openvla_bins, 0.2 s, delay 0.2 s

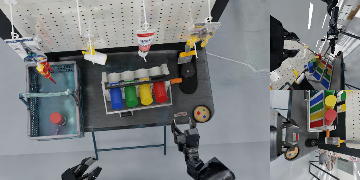R 189 129 1523, -13 -72 69, 99 -14 3, 55. L -140 259 1317, 76 -64 -12, -44 -64 63, 35. Camera 1603, 0 -22 -97

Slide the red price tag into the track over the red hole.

130 129 133 128 128 128 135 128 128 128 128 128 128 86
